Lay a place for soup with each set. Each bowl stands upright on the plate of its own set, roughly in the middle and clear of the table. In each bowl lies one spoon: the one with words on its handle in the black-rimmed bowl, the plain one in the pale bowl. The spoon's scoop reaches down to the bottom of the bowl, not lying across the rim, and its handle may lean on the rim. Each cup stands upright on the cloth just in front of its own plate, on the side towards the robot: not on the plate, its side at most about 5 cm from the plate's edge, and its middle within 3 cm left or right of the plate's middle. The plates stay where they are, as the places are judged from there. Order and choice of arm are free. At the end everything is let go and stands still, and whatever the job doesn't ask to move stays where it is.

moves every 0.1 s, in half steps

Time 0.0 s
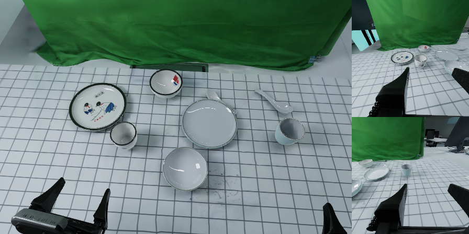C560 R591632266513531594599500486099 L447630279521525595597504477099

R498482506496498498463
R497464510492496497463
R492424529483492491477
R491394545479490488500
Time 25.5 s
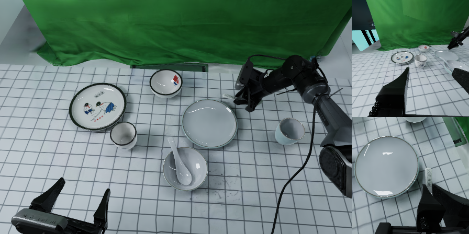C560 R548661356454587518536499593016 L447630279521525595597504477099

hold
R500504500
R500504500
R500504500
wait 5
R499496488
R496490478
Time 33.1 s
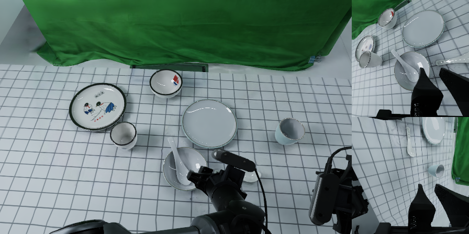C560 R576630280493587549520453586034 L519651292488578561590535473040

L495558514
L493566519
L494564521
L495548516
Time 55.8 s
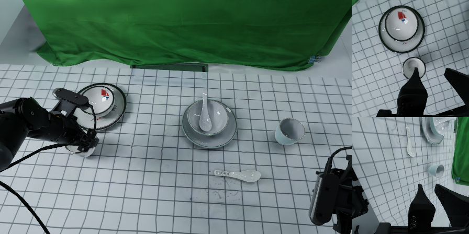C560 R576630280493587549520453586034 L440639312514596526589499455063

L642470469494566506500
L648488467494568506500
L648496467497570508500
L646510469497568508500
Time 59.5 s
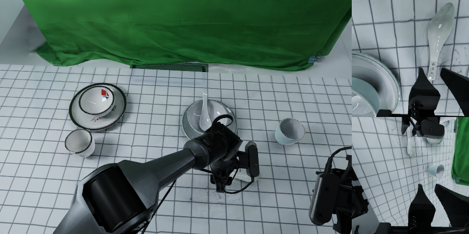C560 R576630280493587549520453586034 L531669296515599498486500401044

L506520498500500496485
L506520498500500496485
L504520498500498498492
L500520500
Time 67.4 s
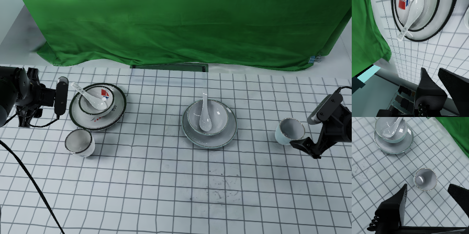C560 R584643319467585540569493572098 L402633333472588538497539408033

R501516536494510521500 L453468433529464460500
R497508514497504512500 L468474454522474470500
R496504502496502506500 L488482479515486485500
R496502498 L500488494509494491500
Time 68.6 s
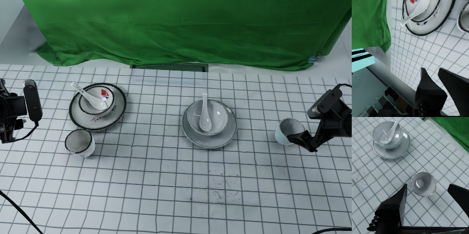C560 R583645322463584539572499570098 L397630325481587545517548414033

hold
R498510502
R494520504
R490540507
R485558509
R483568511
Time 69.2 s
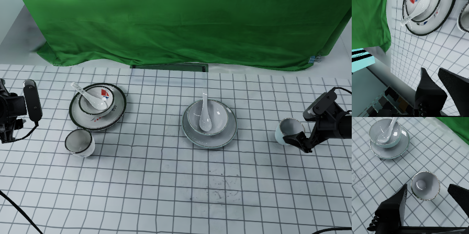C560 R583649323462584539573501569098 L397629325481587545517548414033

R483568511
R487550509
R490536505
R494520500502496498460
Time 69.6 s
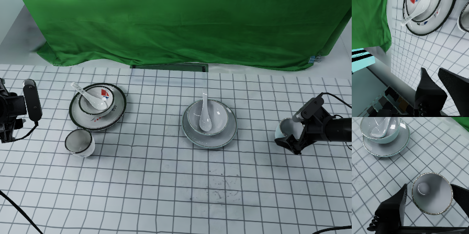C560 R580657325461583539572501569091 L397629325480587545517548414033

R496512498502496498460
R496508496500496498460
R498508494500498496460
R500508496500498496460
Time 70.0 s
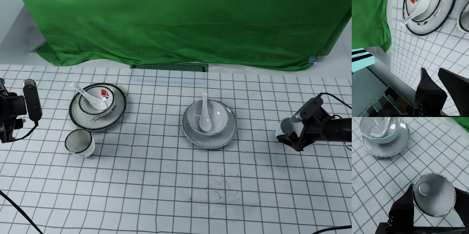C560 R580658325461583539572501569072 L397629325480587545517548414033

R500508496500498496460
R498496494
R498486494
R500458494
R500432496
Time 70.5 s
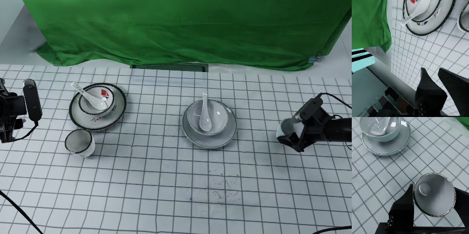C560 R580657324462584538571501570072 L397629325480587545517548414033

R498436500
R498450504
R498470506
R498478506
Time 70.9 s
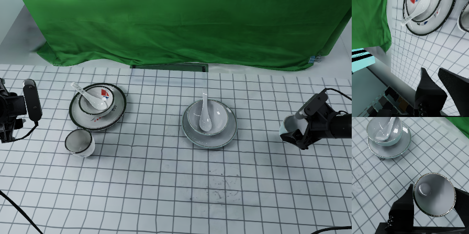C560 R580652324462585537572501570072 L397629325480587545517548414033

R498478506
R498478506
R498482504
R498488504
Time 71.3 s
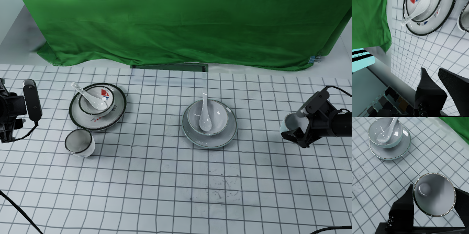C560 R580650325462584539571500570072 L397629325480587545517548414033

R500494502
hold
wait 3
R483500493500498500490
R467498488500496500490
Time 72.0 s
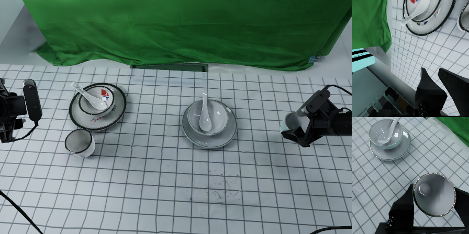C560 R579649325462584539571500571072 L397629325480587545517548414033

R432498473500490500490
R402502457500486500490
R378506447498482500490
R365506444500482500490
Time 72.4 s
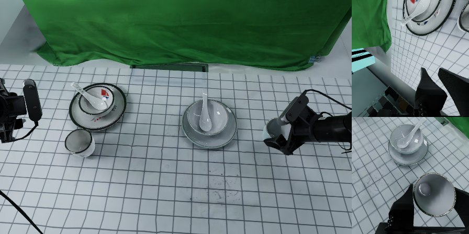C560 R562648318458584534563500578072 L397629325480587545517548414033

R359510445500480502490
R359512445500480500490
R361518444500482500490
R362522446500482500490
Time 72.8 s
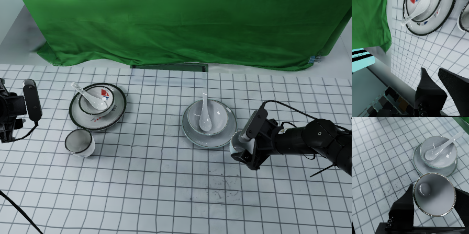C560 R538648308453584528551500586072 L397629325480587545517548414033

R378532451500484500490
R390542456500486500490
R425552470498492498490
R454556481
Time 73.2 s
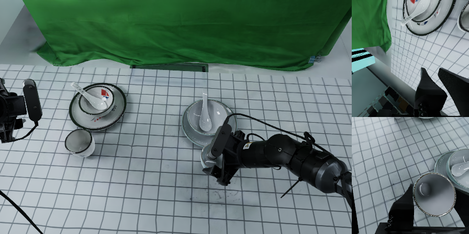C560 R520653301450583523542500591072 L397629325480587545517548414033

R481548493500502498490
R496540498
R502528500
R504522500
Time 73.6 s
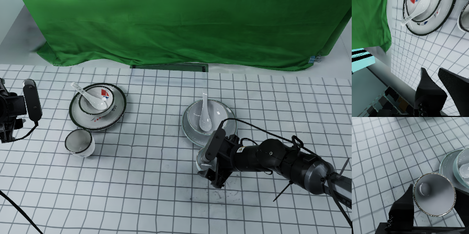C560 R518656301449583524543500590072 L397629325480587545517548414033

R506518500500502496528
R508518499498500496528
R508518499498500496523
R506518498498500496505
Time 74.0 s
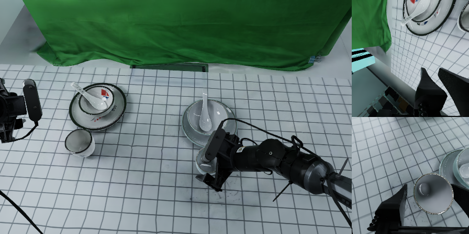C560 R518657301449583524543500590098 L397629325480587545517548414033

R504516498
R504512498
R504508498
R504506498
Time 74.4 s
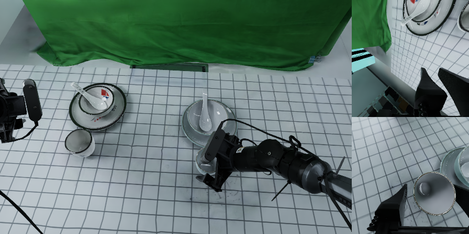C560 R518658301450583523543500590098 L397629325480587545517548414033

R502504498
hold
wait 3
R504488498
R508478497
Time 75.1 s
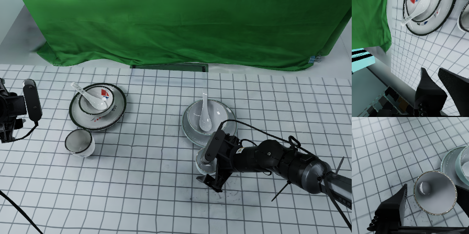C560 R518659300451584523543500590098 L397629325480587545517548414033

R517450487504500498500
R524426476506500496500
R541404455511498487500
R551396434514494479500
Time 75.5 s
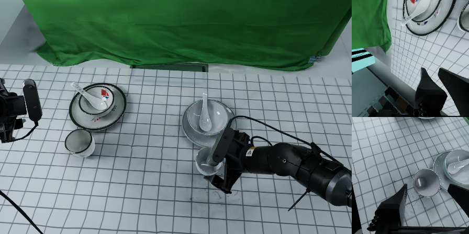C560 R523646297455584529542492590098 L397629325480587545517548414033

R560400419520492472500
R564408415522492468500
R555430432518494473500
R544448450514498479500
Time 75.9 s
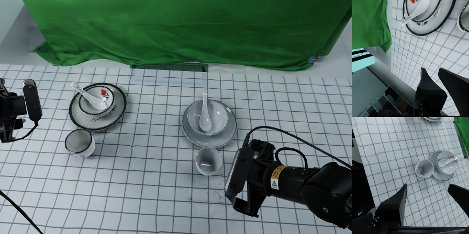C560 R531633286465587536534476591098 L397629325480587545517548414033

R528472472507500487500
R515486485502502494500
R508494493
R504496496
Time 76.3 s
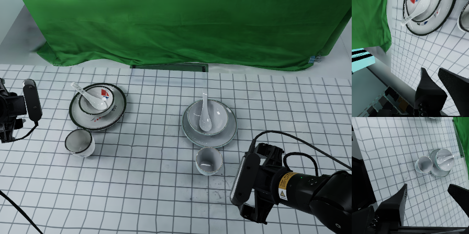C560 R534630283470588538532472590098 L397629325480587545517548414033

R502494496
R502494498
R502494498
R500496500
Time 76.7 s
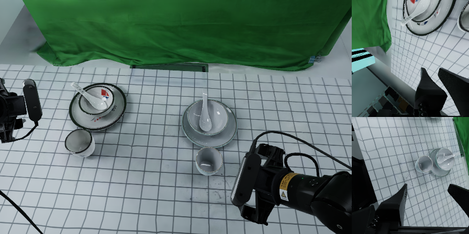C560 R535630282470588538533473590098 L397629325480587545517548414033

hold
hold
hold
hold
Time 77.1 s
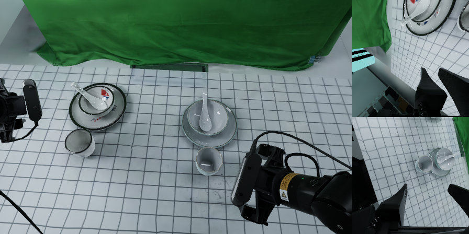C560 R535630282470588538533473590098 L397629325480587545517548414033

hold
hold
hold
hold
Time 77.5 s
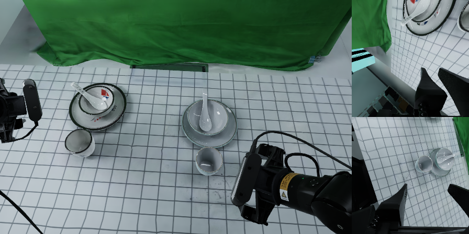C560 R535630282470588538533473590098 L397629325480587545517548414033

hold
hold
hold
hold
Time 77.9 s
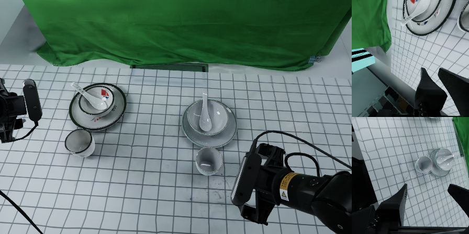C560 R535630282470588538533472590098 L397629325480587545517548414033

done
